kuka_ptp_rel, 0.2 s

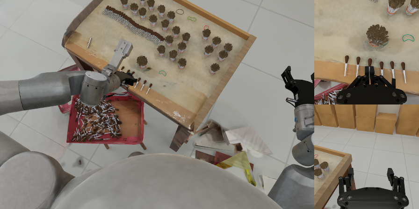R joints 11 11 0 -116 9 53 7, 568 -231 199, 95 15 -27, 16 -99 1, 69. L joints -84 82 112 -128 -108 16 45, 406 296 38, 62 -2 -78, -3 -100 0, 2. Camera 114 41 791, 29 13 -95, 42 -91 0

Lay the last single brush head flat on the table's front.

L: PTP_REL {A1 0.43, A2 -0.49, A3 0.27, A4 0.45, A5 -0.14, A6 -0.77, A7 0.07}
L: GRIP(0.0)
